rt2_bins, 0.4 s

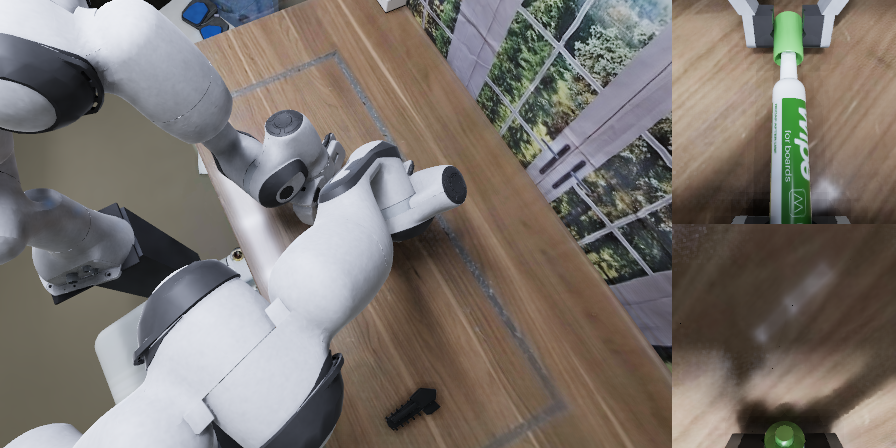R 599 13 17, -30 36 -88, -76 -65 0, 15. L 531 91 16, 19 -23 -95, -76 -65 0, 17. Camera 379 -216 855, 14 27 -95, 87 -48 0

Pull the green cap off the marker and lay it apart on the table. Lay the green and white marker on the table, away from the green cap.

0 134 121 129 128 128 128 231 128 129 128 128 128 128 224
